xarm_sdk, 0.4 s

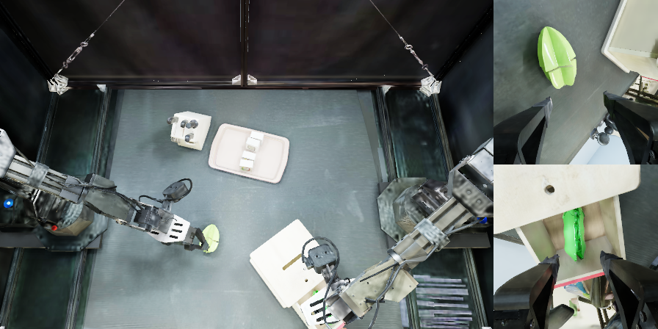R -236 -193 128, 2 -2 -100, 36 -93 3, 41. L -94 117 73, -16 -64 -75, -25 -71 66, 55. Camera -255 1 1016, 37 -1 -93, 0 -100 1
right.set_servo_cartesian([-235.7, -193.3, 128.0, 178.5, -0.4, 21.1])
right.set_gripper_position(586)
left.set_servo_cartesian([-93.8, 117.1, 73.2, 138.9, -2.6, -17.0])
left.set_gripper_position(782)

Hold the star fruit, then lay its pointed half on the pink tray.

right.set_gripper_position(572)
left.set_servo_cartesian([-66.9, 125.6, 89.7, 144.5, 3.8, -14.8])
left.set_gripper_position(679)
